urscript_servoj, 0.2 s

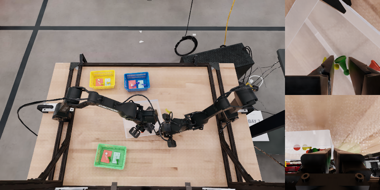R joints 16 102 31 31 5 8, -96 -73 32, -12 77 -63, -99 -13 2, 2. L joints -6 124 85 -31 0 35, -51 -17 25, -4 -35 -94, -75 62 -20, 14. Camera -315 5 1036, 41 1 -91, 1 -100 -1
servoj([0.2878, 1.7792, 0.5479, 0.5404, 0.0928, 0.1355]) # right
rq_move(247) # right
servoj([-0.1013, 2.1623, 1.4844, -0.5333, -0.0007, 0.6165]) # left
rq_move(209) # left

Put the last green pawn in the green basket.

rq_move(255) # right
servoj([-0.0996, 2.1222, 1.4775, -0.5654, 0.0001, 0.6177]) # left
rq_move(255) # left
